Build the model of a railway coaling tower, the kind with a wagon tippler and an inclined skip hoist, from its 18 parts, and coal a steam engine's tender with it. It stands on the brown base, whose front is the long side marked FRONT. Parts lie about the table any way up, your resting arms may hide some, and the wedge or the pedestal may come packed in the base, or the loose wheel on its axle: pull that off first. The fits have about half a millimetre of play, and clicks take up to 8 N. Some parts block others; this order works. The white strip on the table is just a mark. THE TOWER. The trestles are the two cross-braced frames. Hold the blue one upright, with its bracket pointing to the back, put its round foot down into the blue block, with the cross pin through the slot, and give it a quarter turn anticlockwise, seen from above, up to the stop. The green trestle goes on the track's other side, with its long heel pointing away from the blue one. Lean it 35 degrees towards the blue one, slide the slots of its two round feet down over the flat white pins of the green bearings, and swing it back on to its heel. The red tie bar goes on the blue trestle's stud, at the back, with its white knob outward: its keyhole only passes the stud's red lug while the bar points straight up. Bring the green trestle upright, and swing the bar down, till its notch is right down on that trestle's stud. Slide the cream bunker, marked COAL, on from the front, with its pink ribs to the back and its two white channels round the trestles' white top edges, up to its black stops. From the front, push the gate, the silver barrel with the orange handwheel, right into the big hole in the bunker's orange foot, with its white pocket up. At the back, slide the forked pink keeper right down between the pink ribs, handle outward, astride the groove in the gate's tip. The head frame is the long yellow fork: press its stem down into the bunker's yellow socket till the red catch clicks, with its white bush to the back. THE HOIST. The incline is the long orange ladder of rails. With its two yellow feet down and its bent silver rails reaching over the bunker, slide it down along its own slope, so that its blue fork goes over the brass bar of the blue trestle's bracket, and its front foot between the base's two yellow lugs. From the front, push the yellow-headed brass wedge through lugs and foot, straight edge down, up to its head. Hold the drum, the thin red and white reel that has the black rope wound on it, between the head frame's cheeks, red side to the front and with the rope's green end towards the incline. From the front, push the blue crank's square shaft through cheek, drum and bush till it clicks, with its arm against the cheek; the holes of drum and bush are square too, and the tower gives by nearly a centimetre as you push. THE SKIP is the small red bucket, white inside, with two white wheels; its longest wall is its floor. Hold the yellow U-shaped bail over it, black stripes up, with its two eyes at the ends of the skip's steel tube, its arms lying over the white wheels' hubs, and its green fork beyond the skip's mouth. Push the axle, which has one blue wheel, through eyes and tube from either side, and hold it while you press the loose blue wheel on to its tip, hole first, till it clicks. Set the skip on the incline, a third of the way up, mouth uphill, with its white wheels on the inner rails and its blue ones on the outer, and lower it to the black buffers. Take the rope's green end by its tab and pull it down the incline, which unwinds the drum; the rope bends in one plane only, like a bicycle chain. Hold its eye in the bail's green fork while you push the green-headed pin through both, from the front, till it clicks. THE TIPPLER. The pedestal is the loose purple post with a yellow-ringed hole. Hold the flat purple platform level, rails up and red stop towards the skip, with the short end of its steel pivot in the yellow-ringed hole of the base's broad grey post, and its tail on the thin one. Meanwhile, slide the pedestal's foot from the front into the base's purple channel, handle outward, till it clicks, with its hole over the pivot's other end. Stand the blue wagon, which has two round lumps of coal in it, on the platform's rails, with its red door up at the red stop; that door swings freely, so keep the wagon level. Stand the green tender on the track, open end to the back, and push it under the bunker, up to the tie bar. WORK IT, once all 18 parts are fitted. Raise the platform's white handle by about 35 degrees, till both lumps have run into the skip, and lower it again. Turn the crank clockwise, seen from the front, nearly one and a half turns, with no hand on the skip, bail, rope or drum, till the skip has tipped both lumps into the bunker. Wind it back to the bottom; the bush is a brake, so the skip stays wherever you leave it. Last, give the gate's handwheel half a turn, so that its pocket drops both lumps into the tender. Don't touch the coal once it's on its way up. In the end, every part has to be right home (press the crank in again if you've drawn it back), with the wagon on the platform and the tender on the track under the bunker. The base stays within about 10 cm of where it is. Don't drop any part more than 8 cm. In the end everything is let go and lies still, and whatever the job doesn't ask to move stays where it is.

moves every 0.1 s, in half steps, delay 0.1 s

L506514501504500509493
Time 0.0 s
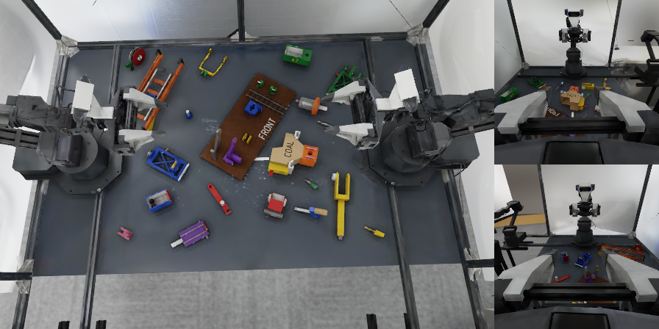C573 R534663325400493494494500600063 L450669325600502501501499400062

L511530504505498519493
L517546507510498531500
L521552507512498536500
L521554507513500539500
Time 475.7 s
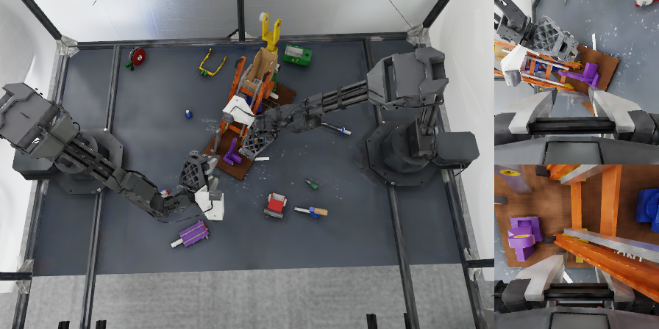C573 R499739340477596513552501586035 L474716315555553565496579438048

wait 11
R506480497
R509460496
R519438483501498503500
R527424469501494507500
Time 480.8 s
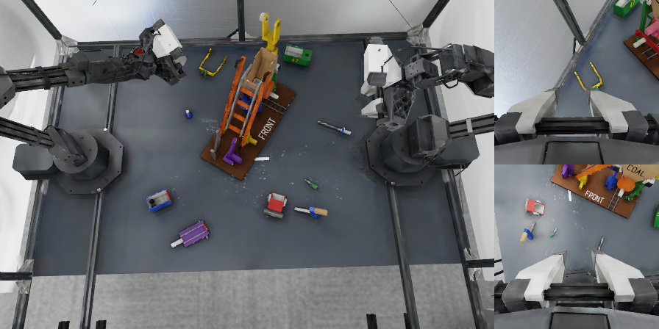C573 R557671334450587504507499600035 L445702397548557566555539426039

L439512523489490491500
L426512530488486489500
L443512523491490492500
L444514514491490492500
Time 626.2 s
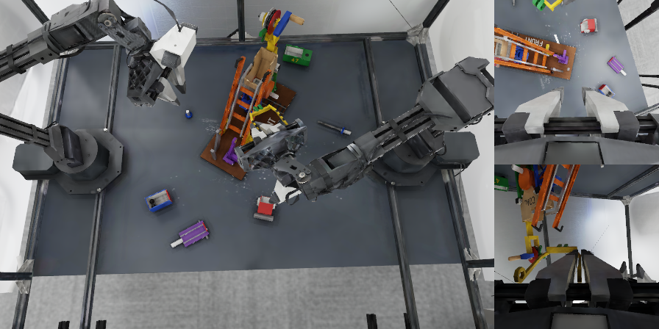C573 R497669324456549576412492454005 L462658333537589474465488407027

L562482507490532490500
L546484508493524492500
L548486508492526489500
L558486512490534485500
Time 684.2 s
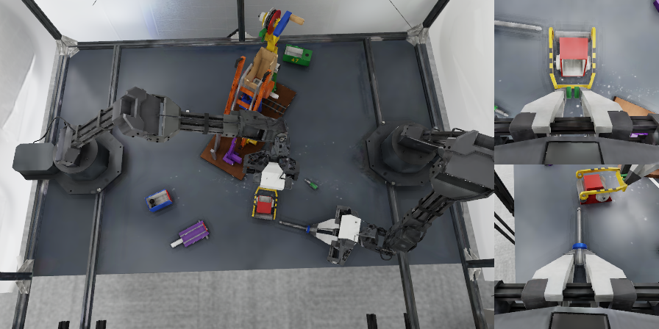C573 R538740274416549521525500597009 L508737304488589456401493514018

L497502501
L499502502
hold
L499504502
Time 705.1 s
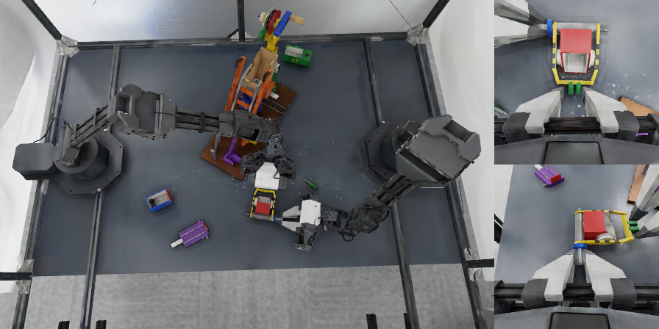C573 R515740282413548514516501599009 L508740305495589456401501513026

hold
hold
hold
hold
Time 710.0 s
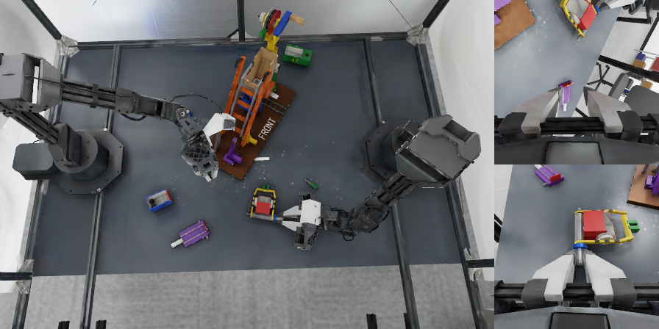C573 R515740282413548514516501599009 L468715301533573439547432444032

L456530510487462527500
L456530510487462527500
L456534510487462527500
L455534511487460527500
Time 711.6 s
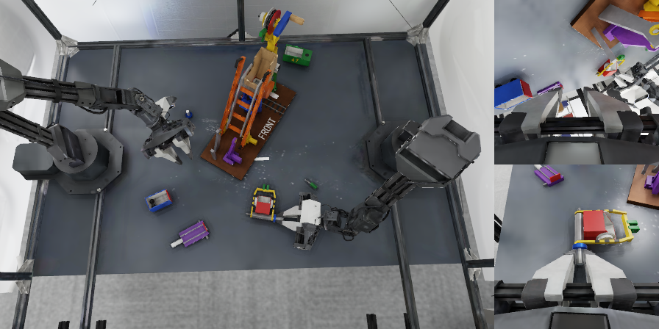C573 R515740282413548514516501599009 L452721321550572453586463534032

L497526571485476519500
L494526577483476518500
L493528578483476518500
L487526580484476516500
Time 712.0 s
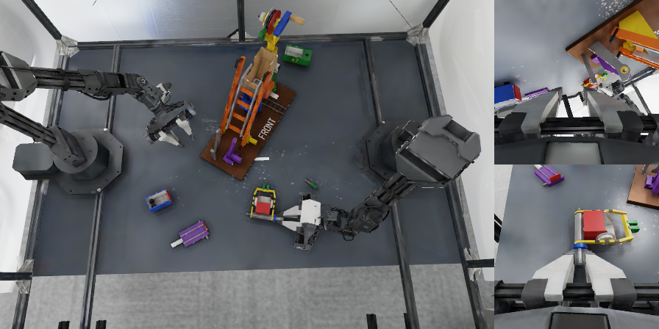C573 R515740282413548514516501599009 L453721335553572455582471550032

L481528579483476518500
L480528581481476517500
L472530578481476517500
L468528578481476514500
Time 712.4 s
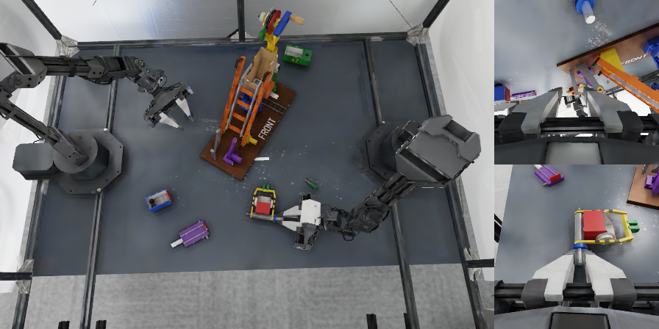C573 R515740282413548514516501599009 L450722349555572458575480564032

L465528579481474514500
L462528573481476514500
L461528561482480513500
L464528548482484511500
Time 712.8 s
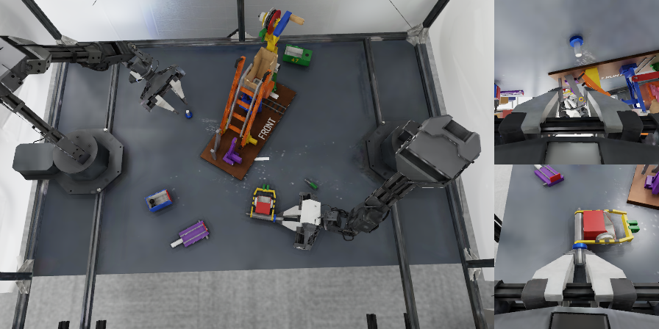C573 R515740282413548514516501599009 L445723362558572460565489575032

L470528538483486509500
L474526529486488508500
L480524519487492507500
L489530508490496506500
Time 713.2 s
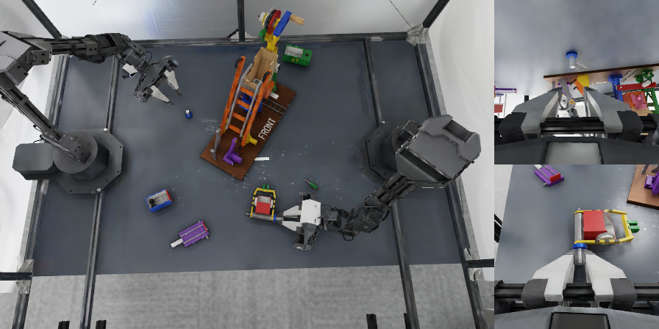C573 R515740282413548514516501599009 L441724368559571462560494580032

L496536500490496506500
L500538496490498506500
L501538494490498506500
L502538492492498507500
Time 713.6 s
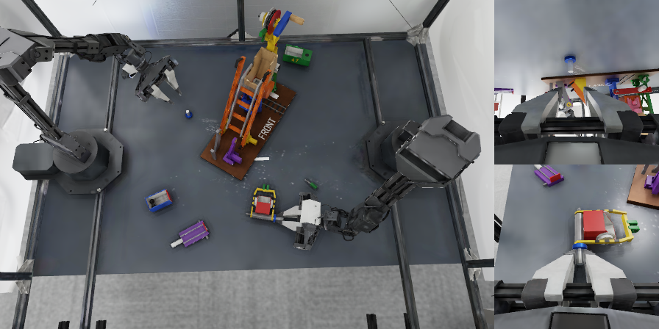C573 R515740282413548514516501599009 L442726369560571462557496582032

L503538490493500505500
L501534489493500505500
L499528490493500505500
L496524491493502505500
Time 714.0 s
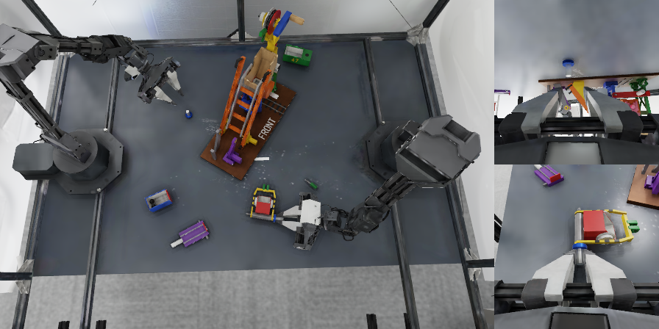C573 R515740282413548514516501599009 L443728369560571463556496583032

L494526490493502505500
L494526490493502505500
L494524490493502505500
L496518491494502503500
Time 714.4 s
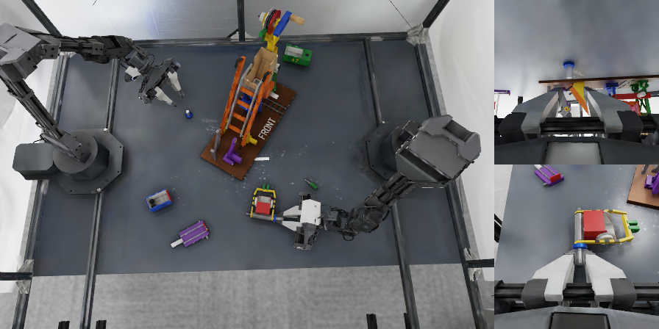C573 R515740282413548514516501599009 L443730369559571461557498582032

L497510494
L497506496
L497502496
hold
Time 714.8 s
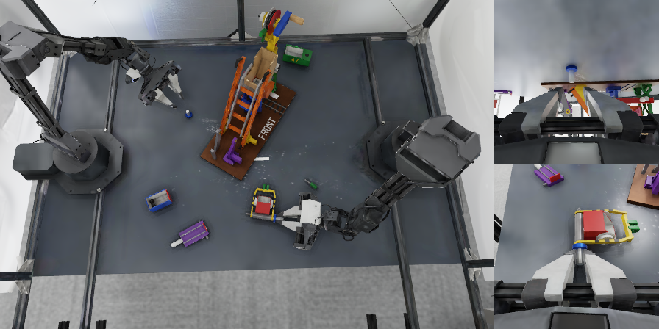C573 R515740282413548514516501599009 L442731368558571460557500582032

hold
L507514492
L511524488
L511522488
L510520487
L510518487
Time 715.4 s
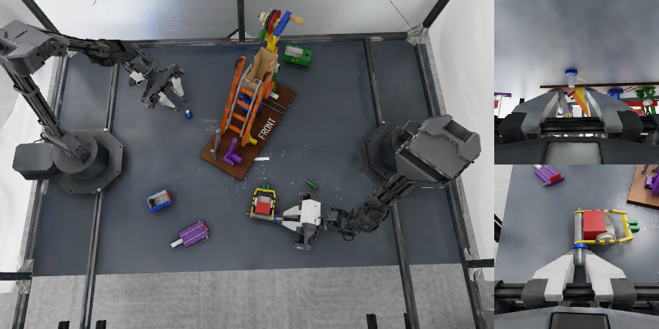C573 R515740282413548514516501599009 L444734367558571460558499582032

L510518487
L508516486
L506512490
L506512490
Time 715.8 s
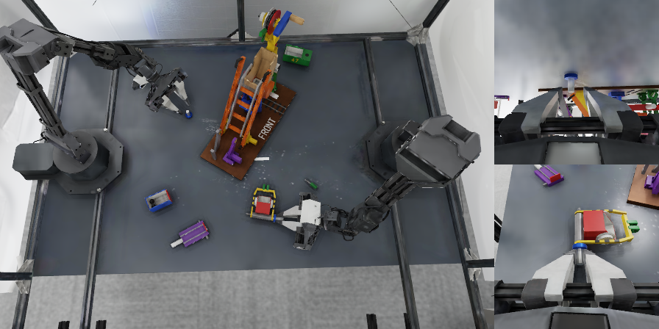C573 R515740282413548514516501599009 L446737366558571460558499582032

L506514490
L506512490
L502508492
L498504495
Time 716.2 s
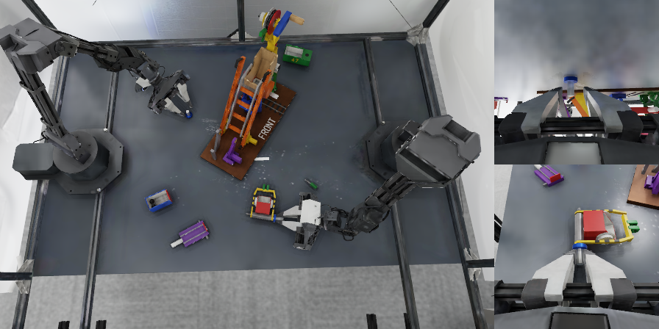C573 R515740282413548514516501599009 L448738365558571460558499582032

L497502496
L497502496
L496502495
L497500496
hold
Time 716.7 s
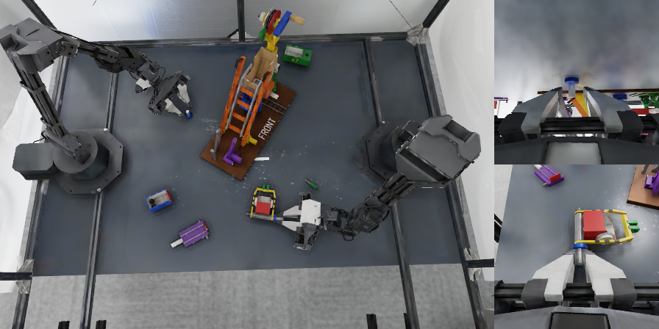C573 R515740282413548514516501599009 L448739364558571459557500582032

hold
hold
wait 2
L500500500501500498468
L500500500501500498468
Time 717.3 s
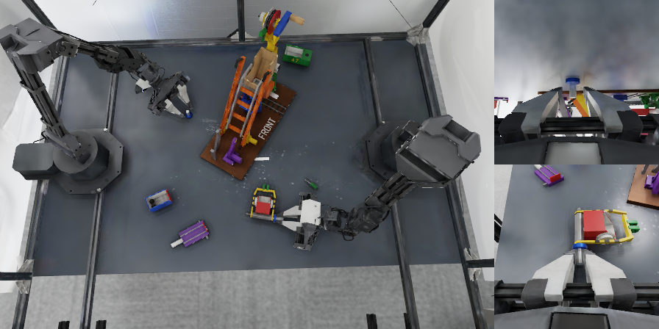C573 R515740282413548514516501599009 L448739364558570459557500582018

L499498502501500498482
L500500500500500500491
L499500502500500500491
L500500500500500500491
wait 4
L499476502
L500450500
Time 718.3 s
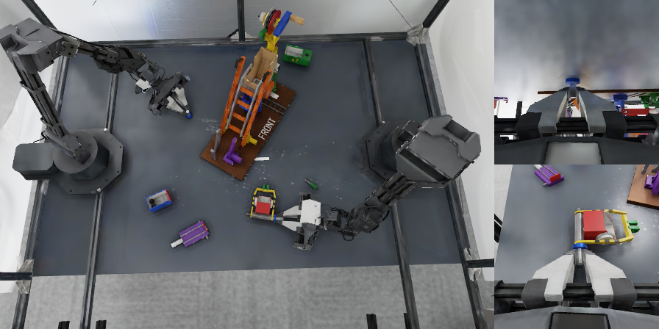C573 R515740282413548514516501599009 L447738364558570459557500582009

L508410507500500496491
L516384513501502494491
L518368517504502493491
L516364513504502493491
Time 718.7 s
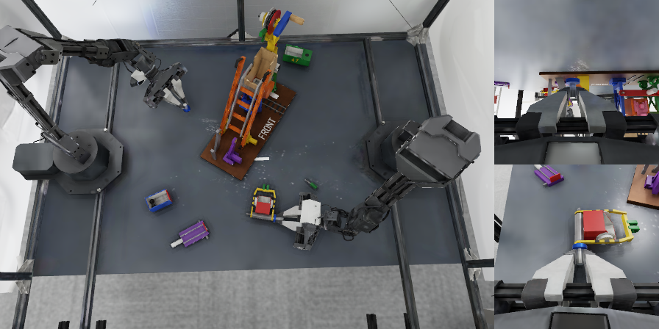C573 R515740282413548514516501599009 L449721364559569458557501582009

L519364504511508492491
L522364494517514491491
L535398483525522484491
L546430475530526480491
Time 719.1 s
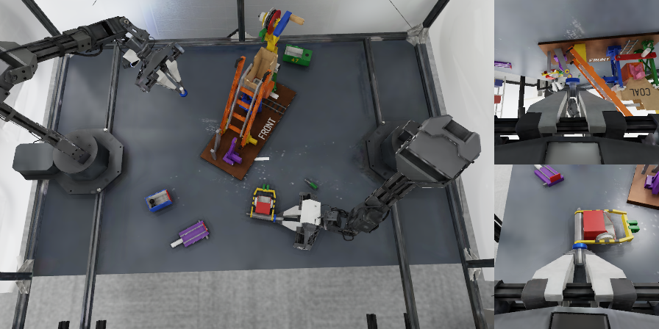C573 R515740282413548514516501599009 L451700363560569459562493578009

L553462475531528478491
L558478478532528476491
L561488477531526474491
L561494477531526474491
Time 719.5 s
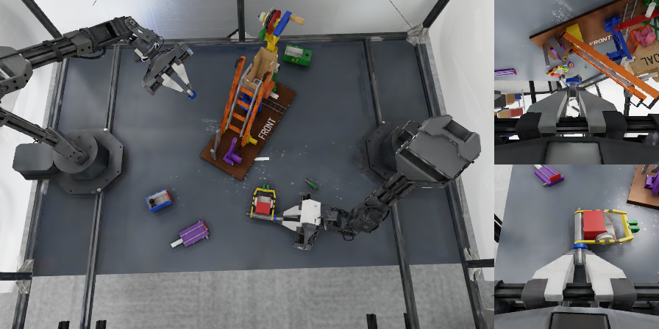C573 R515740282413548514516501599009 L459697357561568460573471563009

L559500473530526475491
L558506470529526477491
L556508469528524479491
L554510466528524479491
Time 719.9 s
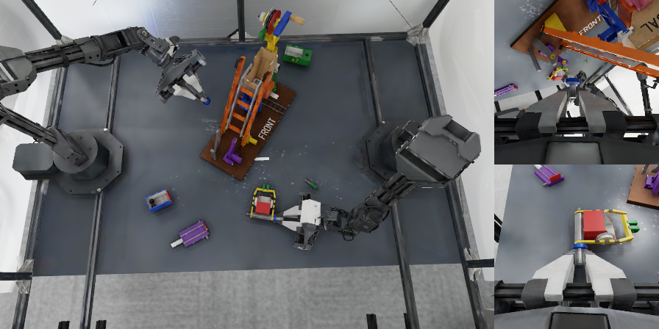C573 R515740282413548514516501599009 L468698351564567462576451543009

L551512462530524480491
L549514461530524480491
L547516457530524480491
L542516457530526480491
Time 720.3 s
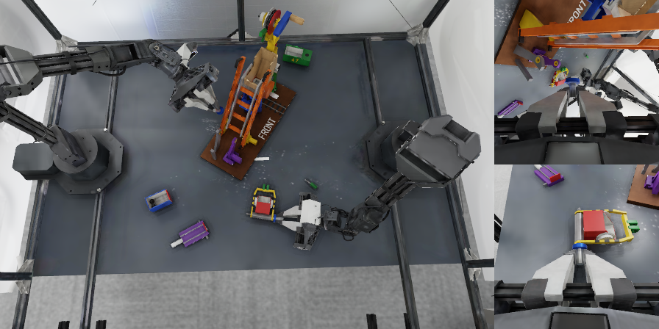C573 R515740282413548514516501599009 L476700344567565464574435520009

L542516454530526483491
L539516455530524483491
L536518452532524484491
L535518451532524484491
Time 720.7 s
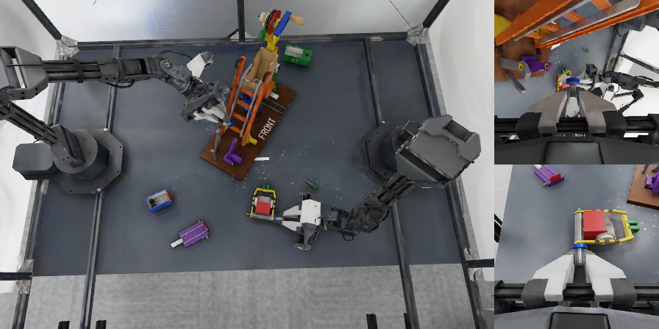C573 R515740282413548514516501599009 L482703335568565465567426495009

L532518451532524484491
L529518452532524484491
L526520450534524485491
L523522451534524485491
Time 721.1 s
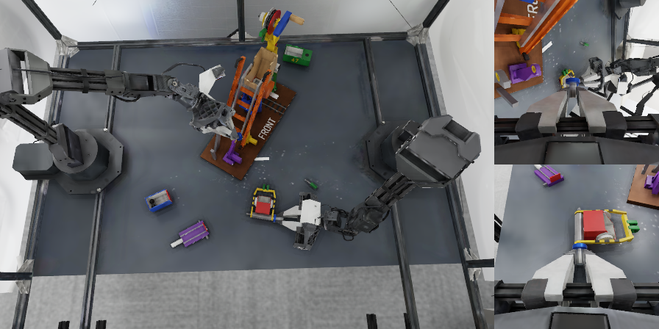C573 R515740282413548514516501599009 L486706326569564468557424470009

L521522450536524486491
L517522450535524487491
L515520449535524487491
L510522449535524490491
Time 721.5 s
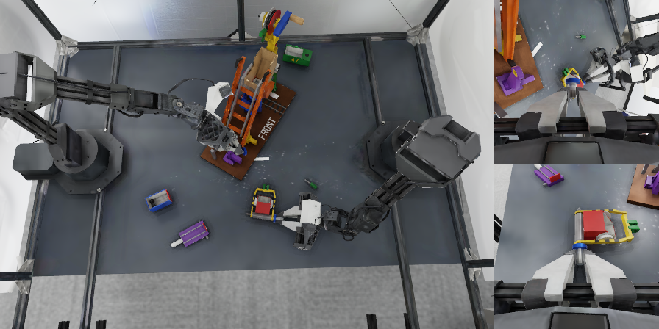C573 R515740282413548514516501599009 L489710317570565470544428446009

L508524449535524490491
L507524451536526488491
L504522452536526488491
L500524454537524491491
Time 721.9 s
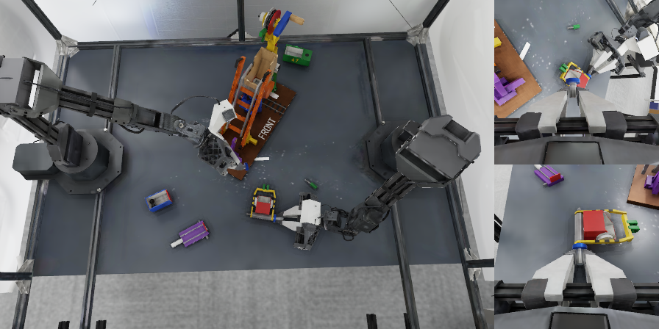C573 R515740282413548514516501599009 L489714308570566473529440425009

L498522455536524493491
L496522454539526492491
L492524457539526492491
L491522458539526492491
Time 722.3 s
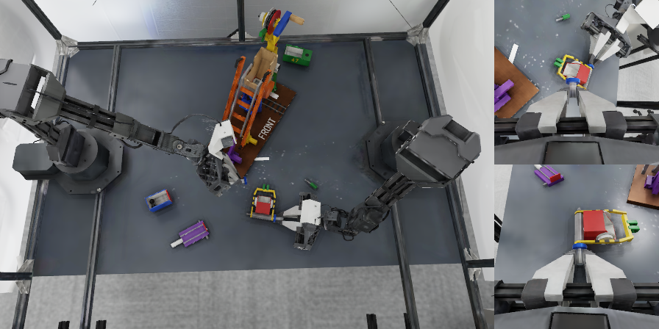C573 R515740282413548514516501599009 L488718300569569478515457411009

L488522459539526492491
L487522461541528493491
L486526464541526496491
L486526464540524497491
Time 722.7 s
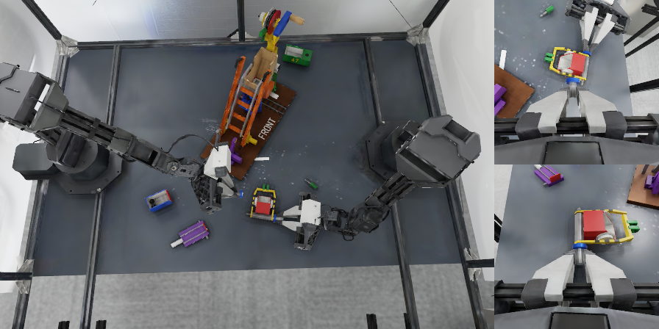C573 R515740282413548514516501599009 L485722293569570482496479402009

L483536470535518499491
L483544472531514499491
L493544484523512497491
L500540491514508496491
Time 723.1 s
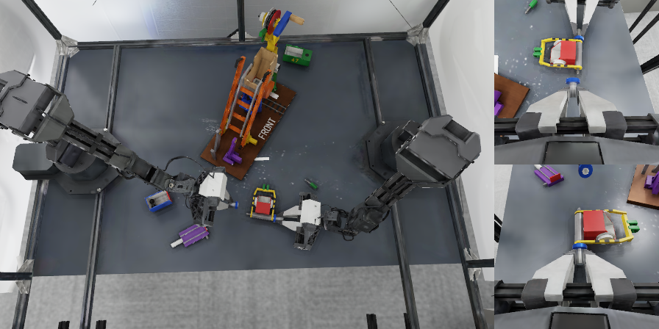C573 R515740282413548514516501599009 L482729288568572488486497401009

L505538496506506497491
L509532496504506497491
L507524495504506497491
L513518498504504497491
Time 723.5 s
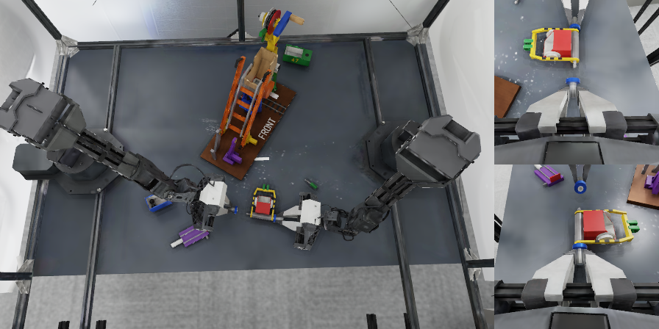C573 R515740282413548514516501599009 L482735287567573488484498401009

L517514498
L520510497
L524504498501500494491
L527502497501500494491
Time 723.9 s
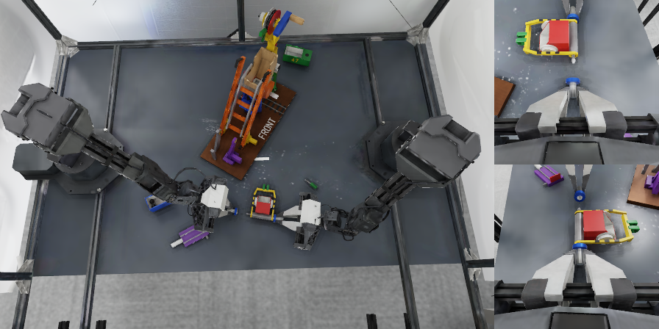C573 R515740282413548514516501599009 L482740287566574488483499401009

L530500496501500494491
L529498498499500493491
L526492499499500493491
L521490500501500494491
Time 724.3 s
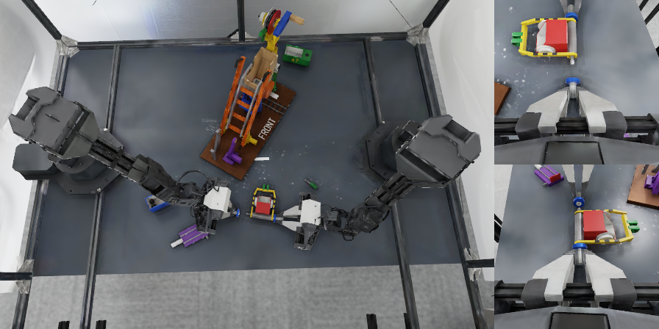C573 R515740282413548514516501599009 L483742286566574487482499402010

L520490502501498494491
L520490502499498493491
L518488501499500493491
L513492501
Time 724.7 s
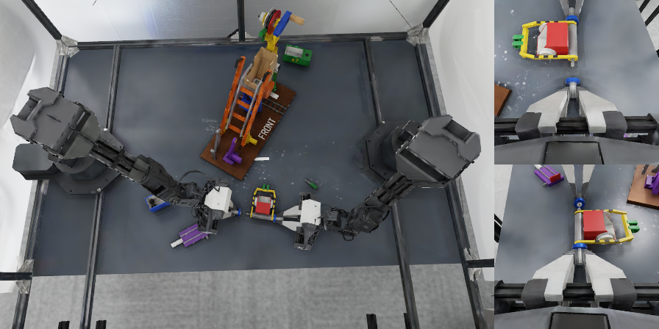C573 R515740282413548514516501599009 L484741286568573488482500402010

L509496500
L504496500
hold
hold
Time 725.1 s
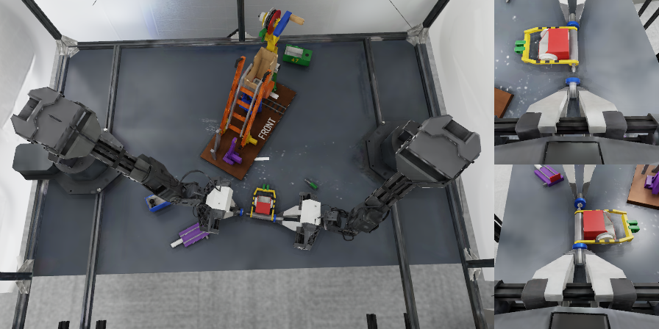C573 R515740282413548514516501599009 L485740286568572488482500402010

hold
L506498497
L511496497499498497491
L510498494
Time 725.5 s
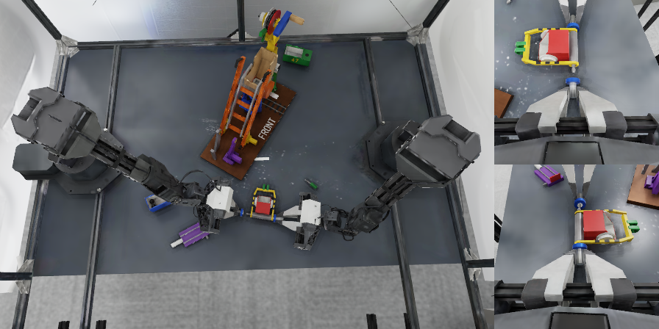C573 R515740282413548514516501599009 L486740286569571488483499401010

L506498497
hold
hold
hold
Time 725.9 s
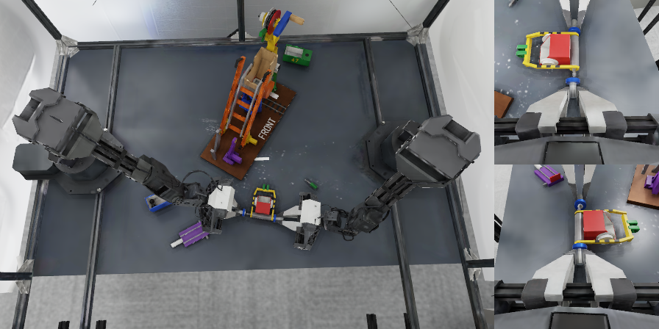C573 R515740282413548514516501599009 L487740286570571488484499401009

hold
hold
hold
L500502496
